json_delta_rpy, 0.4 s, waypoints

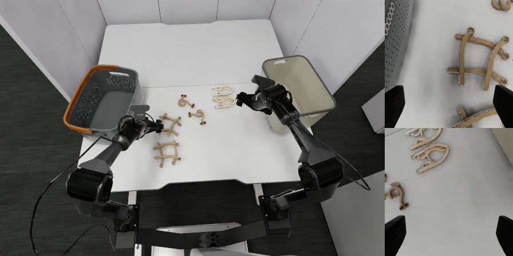R 374 -231 262, 45 2 -89, -30 -94 -17, 91. L 368 216 155, 55 -6 -83, -9 -100 2, 91. Camera -117 46 993, 48 -3 -88, -6 -100 0

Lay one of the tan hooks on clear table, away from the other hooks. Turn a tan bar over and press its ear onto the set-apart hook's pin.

{"right": {"position": {"x": 59.3, "y": 74.6, "z": -63.1}, "rotation": {"roll": -0.7, "pitch": 3.5, "yaw": -1.2}, "grip": 0.90}, "left": {"position": {"x": 45.4, "y": -25.9, "z": -76.6}, "rotation": {"roll": 2.3, "pitch": 5.0, "yaw": -0.2}, "grip": 0.90}}
